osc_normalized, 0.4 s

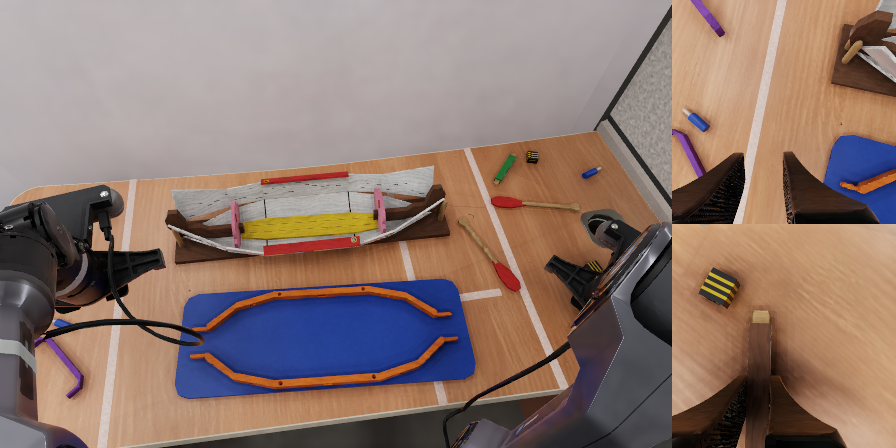R 203 -397 15, 22 -26 -94, -77 -64 0, 14. L 263 259 122, 32 13 -94, 23 -97 -5, 24. Camera -31 6 646, 56 -7 -83, -12 -99 0

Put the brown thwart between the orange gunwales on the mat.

[0.011, 0.364, 0.052, -0.001, 0.006, 0.198, 1.00, 0.000, 0.000, 0.000, 0.000, 0.000, 0.000, 0.51]
